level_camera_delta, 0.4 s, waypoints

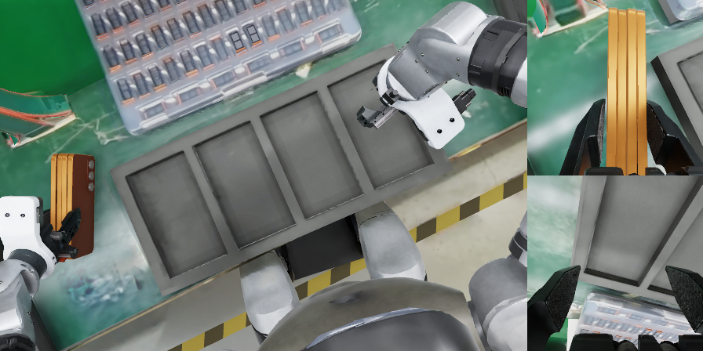R 139 647 135, -1 100 0, -74 0 -67, 82. L -340 672 -26, 2 83 56, 100 -2 -1, 32. Camera 741, -6 100 4, 100 6 0

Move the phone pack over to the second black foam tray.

R500500500500500500501 L500511496498499501468
